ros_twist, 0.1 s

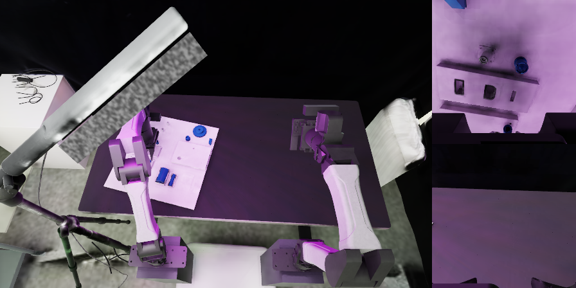R 343 -243 239, 75 2 -66, 2 -100 0, 73. L 371 338 43, -15 2 -99, -3 -100 -2, 28. Camera -105 27 998, 50 3 -87, 3 -100 -2

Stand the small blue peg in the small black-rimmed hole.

right_twist: {linear: {x: 0.000, y: 0.000, z: 0.000}, angular: {x: 0.00, y: 0.00, z: 0.00}}
right_gripper: {position: 0.073}
left_twist: {linear: {x: 0.000, y: 0.000, z: 0.000}, angular: {x: 0.00, y: 0.00, z: 0.00}}
left_gripper: {position: 0.029}
